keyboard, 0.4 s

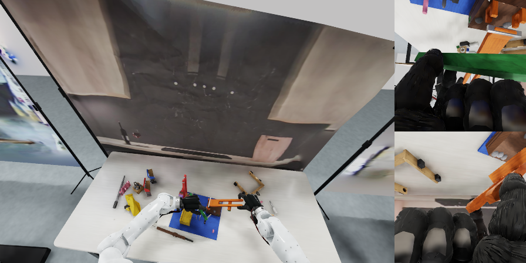R 274 1099 488, -68 71 17, -24 0 -97, 42, tips -12 -114 187, -14 -172 185, -4 -125 121, 9 -127 110, 20 -126 101. L 45 1118 437, 58 61 -54, 80 -30 52, 13, tips 7 128 182, 1 160 181, 1 125 124, 13 124 111, 23 124 101. Camera 1274, 1 71 71, 100 -1 0

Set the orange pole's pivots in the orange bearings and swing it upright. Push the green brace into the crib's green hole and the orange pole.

R> x42 L> d2 w5 x13
